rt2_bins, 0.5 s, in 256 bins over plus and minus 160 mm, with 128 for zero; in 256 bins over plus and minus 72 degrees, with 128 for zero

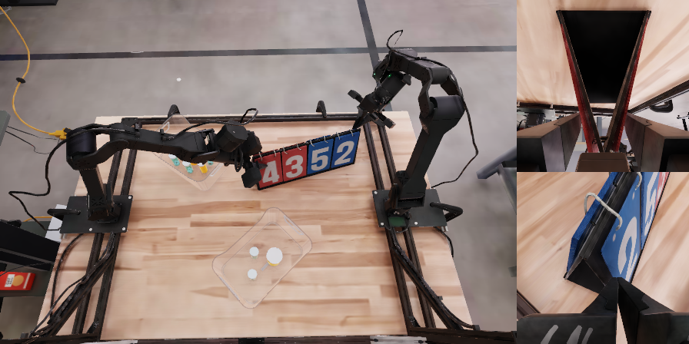R 256 -349 114, -40 54 -74, 77 63 4, 0. L 137 -33 116, 21 -72 -66, 96 27 0, 42. Camera -311 -26 931, 45 0 -90, -2 -100 -1

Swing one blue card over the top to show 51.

0 121 131 126 130 129 128 255 128 128 127 128 128 128 255
